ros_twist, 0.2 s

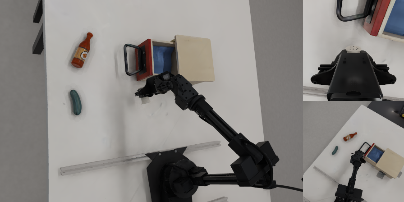R 264 106 72, 0 0 -100, 23 -97 0, 26. Camera 148 501 766, 11 -51 -85, -6 -86 51

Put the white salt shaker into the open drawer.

twist: {linear: {x: 0.011, y: -0.008, z: 0.082}, angular: {x: -0.01, y: 0.01, z: 0.71}}
gripper: {position: 0.012}
